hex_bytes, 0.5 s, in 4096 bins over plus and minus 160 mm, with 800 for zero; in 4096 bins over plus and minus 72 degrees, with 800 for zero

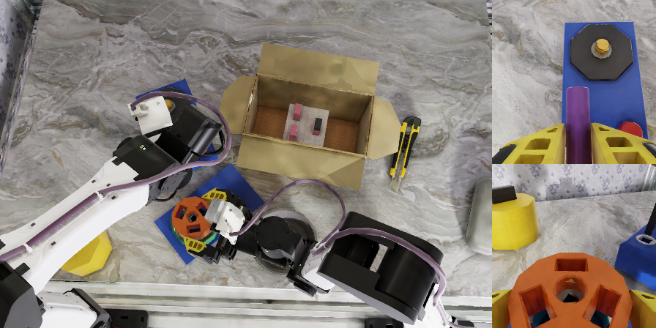R -111 860 206, -91 19 37, 38 0 93, 78. L -175 784 338, -28 75 60, 92 1 40, 15. Camera 935, -2 94 35, 100 2 0

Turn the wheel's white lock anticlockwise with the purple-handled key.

7AA7F181B8047F97FF9947C57ED853800800800FFF
